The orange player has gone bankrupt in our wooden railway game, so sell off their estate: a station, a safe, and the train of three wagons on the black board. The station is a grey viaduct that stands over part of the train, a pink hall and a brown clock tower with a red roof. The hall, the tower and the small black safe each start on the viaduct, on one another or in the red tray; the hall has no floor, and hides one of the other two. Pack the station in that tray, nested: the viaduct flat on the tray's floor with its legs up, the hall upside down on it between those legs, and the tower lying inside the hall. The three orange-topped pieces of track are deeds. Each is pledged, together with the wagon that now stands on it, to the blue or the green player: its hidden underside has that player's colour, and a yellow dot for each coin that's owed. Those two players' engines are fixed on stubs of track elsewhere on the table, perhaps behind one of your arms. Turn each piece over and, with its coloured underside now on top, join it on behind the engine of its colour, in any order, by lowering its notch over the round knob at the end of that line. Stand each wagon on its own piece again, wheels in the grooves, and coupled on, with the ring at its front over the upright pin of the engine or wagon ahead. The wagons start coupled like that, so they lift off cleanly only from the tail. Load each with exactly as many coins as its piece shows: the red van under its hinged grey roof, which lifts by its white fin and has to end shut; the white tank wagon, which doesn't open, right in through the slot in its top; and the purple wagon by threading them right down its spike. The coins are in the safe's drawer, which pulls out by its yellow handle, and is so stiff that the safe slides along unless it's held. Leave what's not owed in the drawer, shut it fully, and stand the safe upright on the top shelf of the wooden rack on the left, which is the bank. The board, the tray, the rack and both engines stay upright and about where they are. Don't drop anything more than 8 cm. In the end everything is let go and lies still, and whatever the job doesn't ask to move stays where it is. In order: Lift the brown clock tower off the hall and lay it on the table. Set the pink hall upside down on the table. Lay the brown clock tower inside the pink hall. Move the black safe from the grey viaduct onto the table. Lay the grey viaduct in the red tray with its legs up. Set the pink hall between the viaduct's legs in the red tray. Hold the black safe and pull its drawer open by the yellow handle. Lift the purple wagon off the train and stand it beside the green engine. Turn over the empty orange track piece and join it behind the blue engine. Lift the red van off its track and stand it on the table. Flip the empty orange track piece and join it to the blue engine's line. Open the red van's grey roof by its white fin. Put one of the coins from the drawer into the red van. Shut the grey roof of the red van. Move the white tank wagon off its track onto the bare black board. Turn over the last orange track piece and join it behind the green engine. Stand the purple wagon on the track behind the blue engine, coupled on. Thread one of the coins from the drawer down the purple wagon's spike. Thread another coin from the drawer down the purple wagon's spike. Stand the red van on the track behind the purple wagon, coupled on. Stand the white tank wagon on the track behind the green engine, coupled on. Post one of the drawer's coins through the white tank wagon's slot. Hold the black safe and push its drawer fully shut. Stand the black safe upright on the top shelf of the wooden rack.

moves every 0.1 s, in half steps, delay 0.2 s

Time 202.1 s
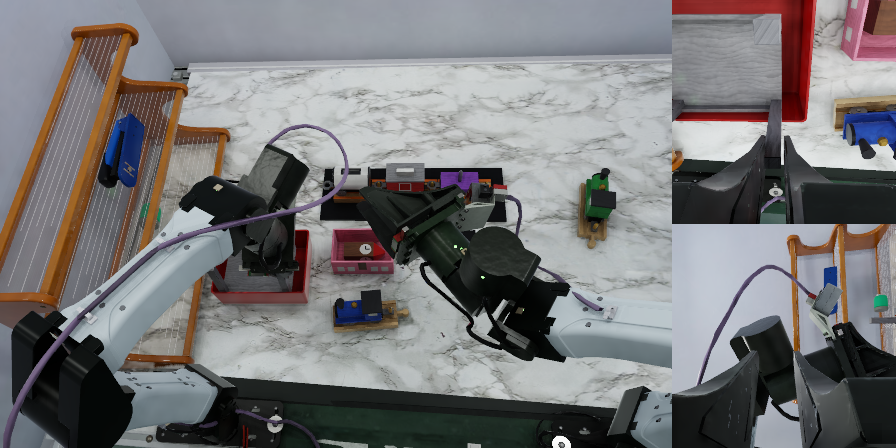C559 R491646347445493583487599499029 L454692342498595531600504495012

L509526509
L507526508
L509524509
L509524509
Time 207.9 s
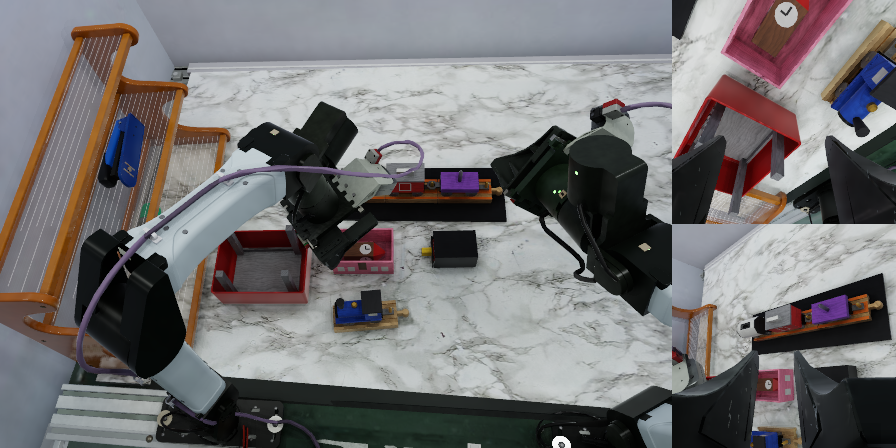C559 R539659364478534591577564495029 L473690353519598510545500411081

R498470499507498504500 L584520538509594473500
R500470500507498504500 L568534525505570478500
R500470500507500504500 L555548512500544482500
R500470500507500504500 L535532502501524485500
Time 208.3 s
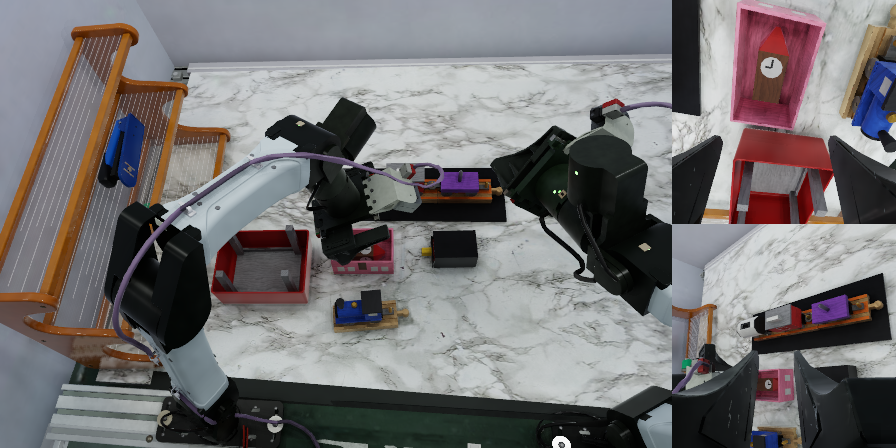C559 R539659364478534591577564495029 L482697358527596501506499400084

R500470500507500504500 L525516495499512488500
R500470500507498504500 L515500496500508491500
R498470499507498504500 L513488500503508490500
R498470499507498504500 L510490498500506491500
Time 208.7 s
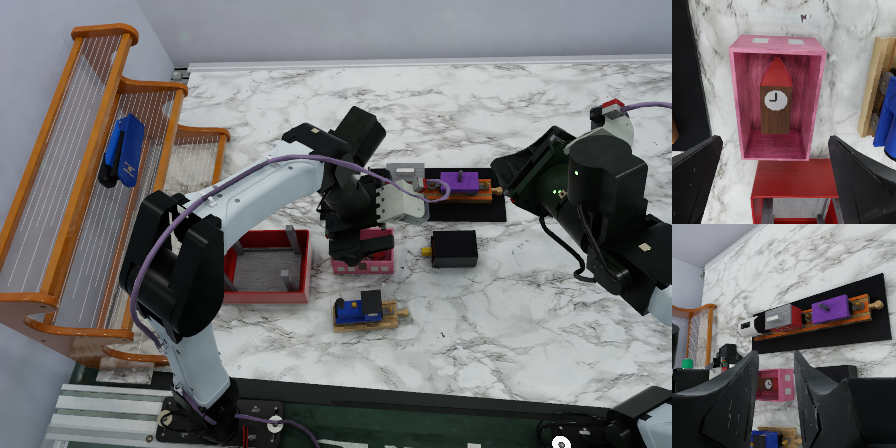C559 R539659364478534591577564495029 L485701359530595501499501400084

R500470500508500502500 L508490497499506493500
R500470500508500502500 L505490494498504495500
R500470500507500504500 L505490494496504494500
R498470499507498504500 L506490492496504494500
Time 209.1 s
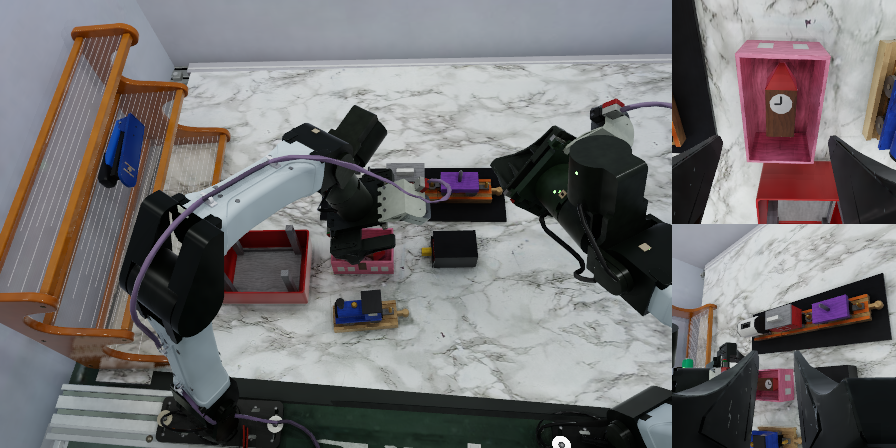C559 R539659364478534591577564495029 L485701359530595502497503400084

R500470500507498504500 L506490492496504494500
R500470500507498504500 L506490492496504494500
R500472500507498504500 L505490494496504494500
R500470500508500502500 L506490492496504494500
R502472501508500502500 L505490494496502494500
R502472501508500502500 L505490494496502494500
R500472500507500504500 L505490494496502494500
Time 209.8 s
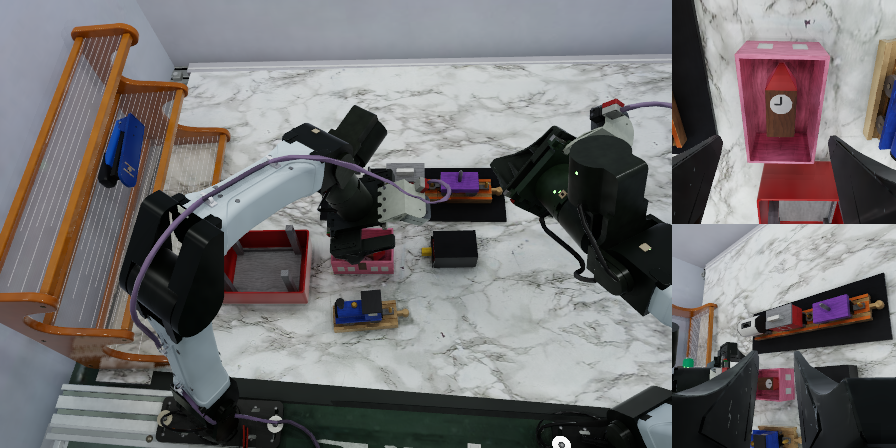C559 R539658364477534591577564495029 L485701359531595501497503400084

R500472500507500504500 L504490493496502494500
R500472500507500504500 L509508491497502496500
R500472500507500504500 L511522488499500497500
R500472500507500504500 L513530488
R500474500505500503500 L512532490
R499478502 L512526499
R498484504 L511524501
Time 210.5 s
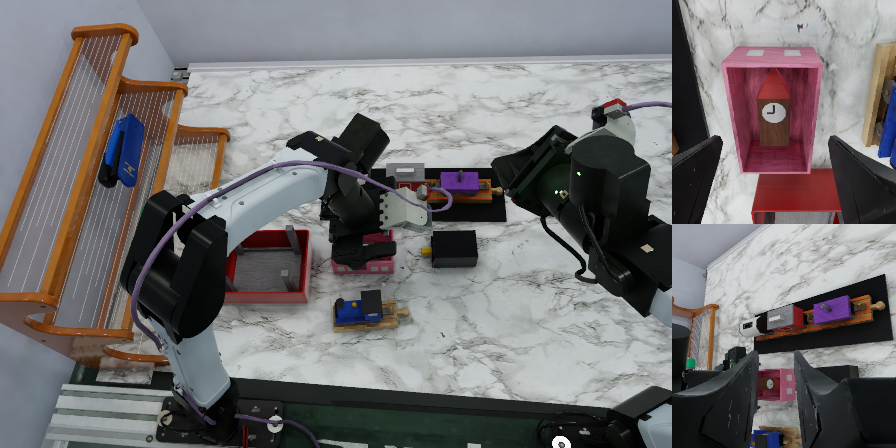C559 R539657364477533592576564496029 L486704358531595501495502400084

R499492502 L507526499
R499496502 L506526496
R499496502 L506526496495496502500
R499496502 L504520496495496502500
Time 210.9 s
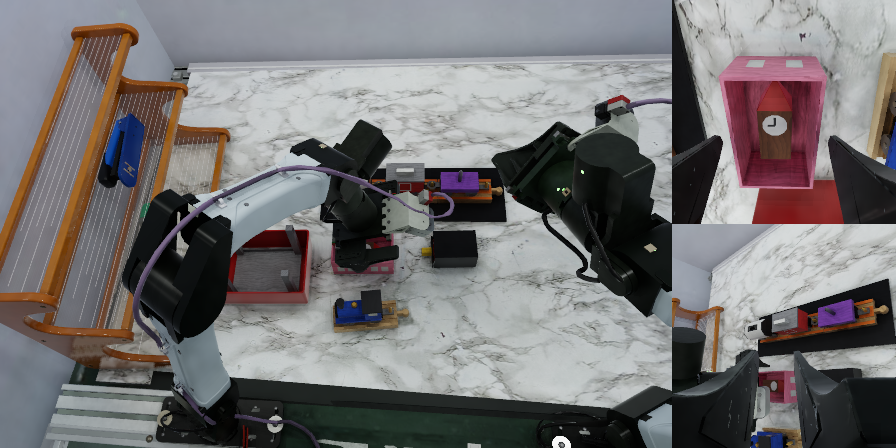C559 R539655364477532592576565497029 L487707358532595502495504400084

R499496502 L504514496
R499496502 L502508496
R499496502 L503502499500496500500
L503498499501498498500
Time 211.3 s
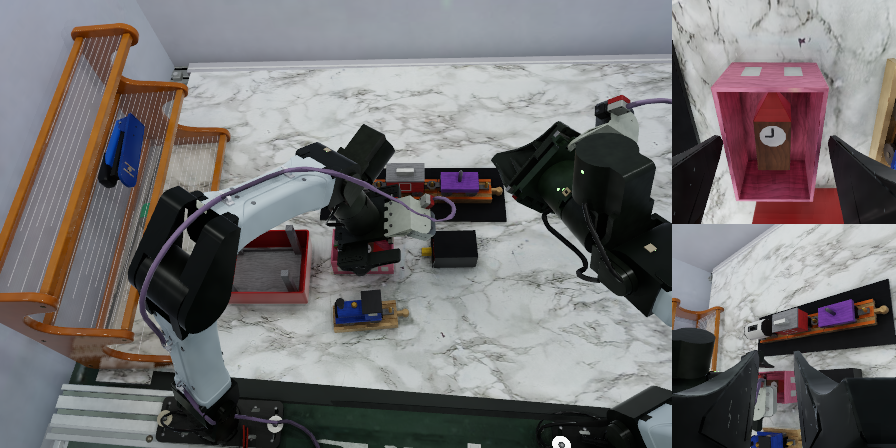C559 R539655364477531592576565497029 L488709358531595501495503400084

hold
R500504500
R500504500
R500504500
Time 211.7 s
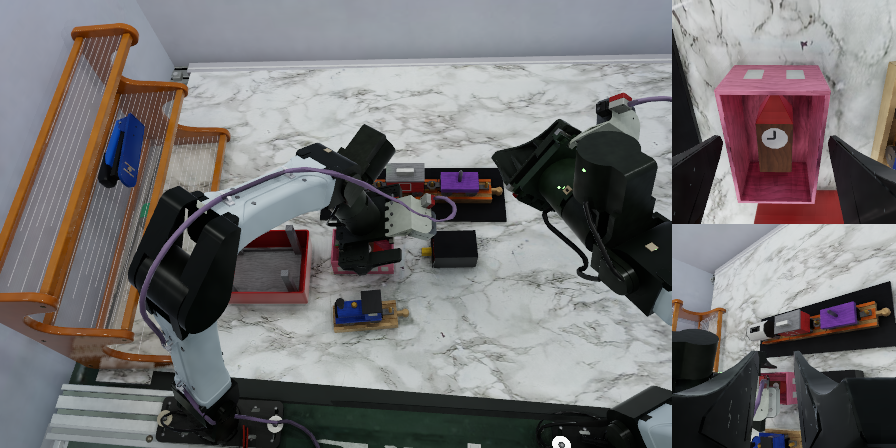C559 R539654364477531592576565497029 L488710358532595502495503400084

L499498497
hold
hold
hold
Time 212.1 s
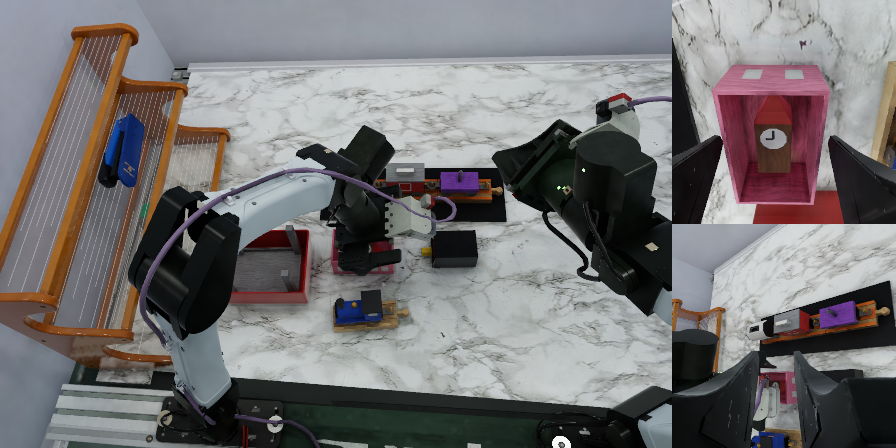C559 R539654364477531592576565497029 L488710358532595501495503400084

hold
hold
hold
hold
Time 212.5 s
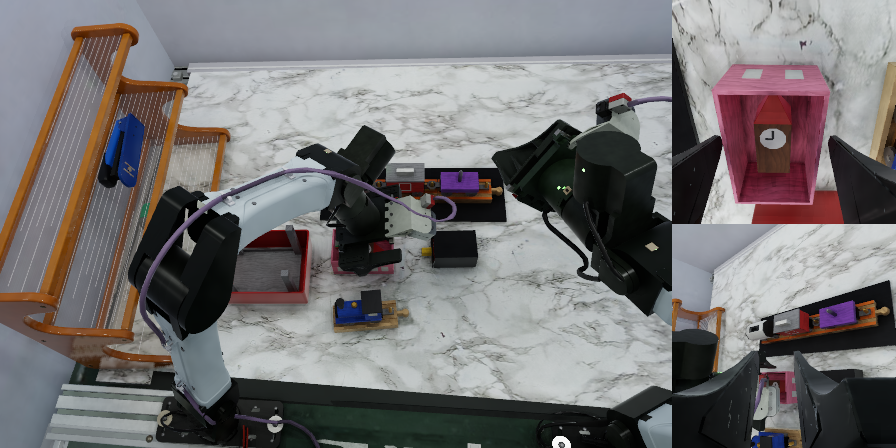C559 R539655364477531592576565497029 L488710358532595501496503400084

hold
L500496500500500500460
L500498500500500500460
L500496500500500500460
L500496500500500500460
L500496500500500500460
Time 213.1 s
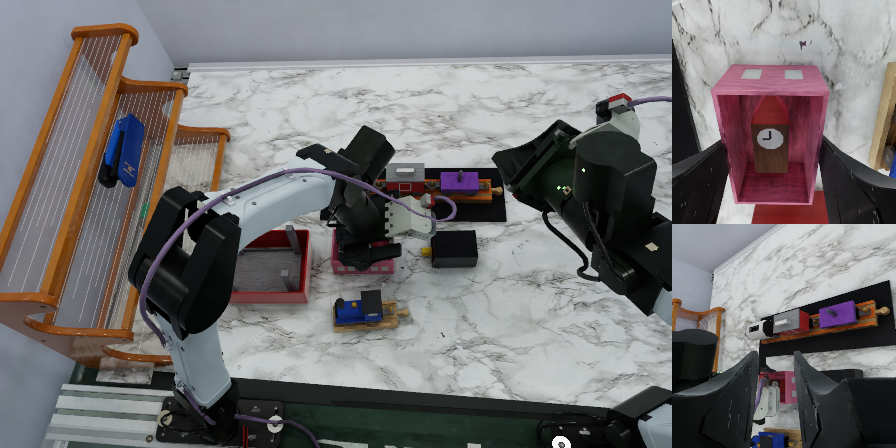C559 R539655364477531592576565497029 L488710358532595501496503400066

L500496500500500500460
L500470500500502496490
L502442501498502490490
L502418501497502492490
L505400503499502493490
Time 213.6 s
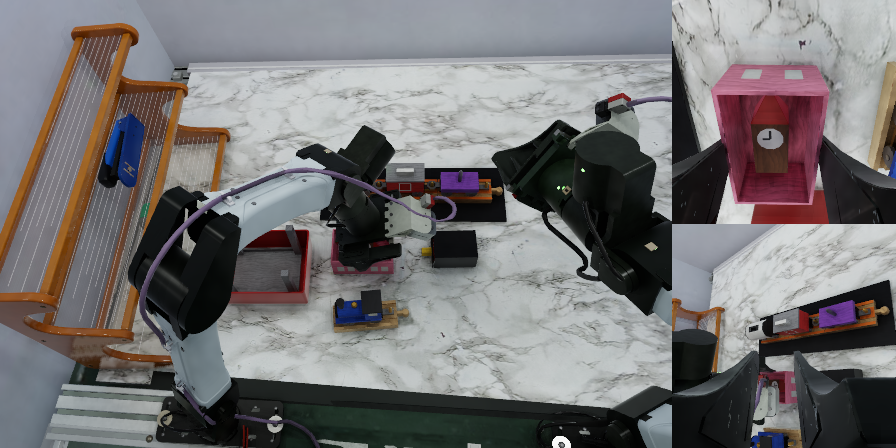C559 R539655364477531592576565497029 L487709357531595501496502400066

L486372515502502492490
L461358519501502494490
L419350524505502494490
L388350527510504494490
